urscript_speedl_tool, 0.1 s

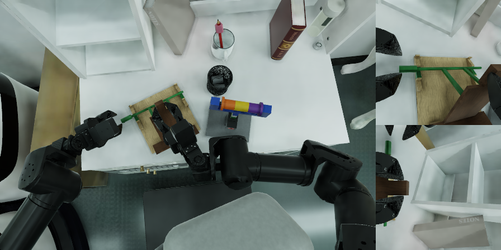R -84 825 227, -47 43 77, 86 3 51, 28. L -243 902 202, 32 81 49, 43 34 -84, 30. Camera 1003, 0 98 20, 100 0 0

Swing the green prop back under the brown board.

speedl(in_tool([0.001, 0.001, 0.008, 0.00, 0.00, 0.00]), a=5) # right
rq_move(195) # right
speedl(in_tool([-0.002, 0.002, -0.002, 0.00, 0.00, 0.00]), a=5) # left
rq_move(172) # left
